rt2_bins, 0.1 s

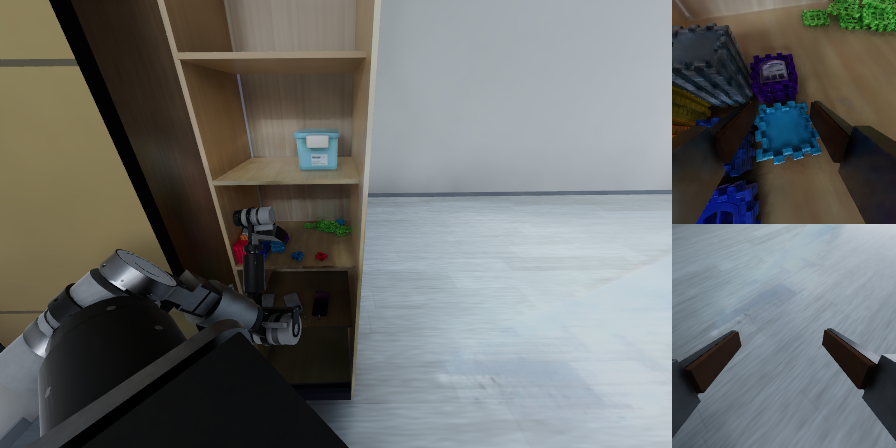R 703 -486 -210, 75 -1 -66, -2 -100 0, 74. L 591 776 48, 62 32 -71, 46 -89 0, 48. Base. Head 40 29. Camera 113 35 584, 67 57 -48, 64 -77 -1

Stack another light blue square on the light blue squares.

0 128 128 128 128 128 128 0 128 128 128 128 128 128 139 128 128 128 128 128
